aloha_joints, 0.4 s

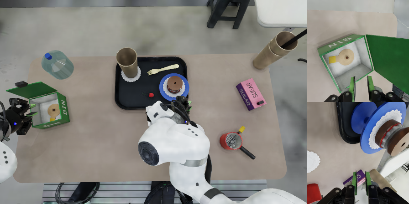R joints 18 1 26 -128 -55 121 -11, 489 -151 138, 53 -44 -72, 83 12 54, 19. L joints 30 -32 -26 -157 -38 154 -55, 470 456 163, 50 0 -87, 87 1 50, 26. Camera 314 -17 875, 25 1 -97, -1 -100 -1
[0.521, -0.559, -0.460, -2.748, -0.668, 2.694, -0.959, 0.30, 0.313, 0.018, 0.449, -2.239, -0.961, 2.104, -0.184, 0.22]

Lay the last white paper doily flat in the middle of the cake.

[0.521, -0.554, -0.460, -2.749, -0.667, 2.700, -0.959, 0.29, 0.314, -0.186, 0.455, -2.663, -1.514, 2.363, 0.512, 0.22]
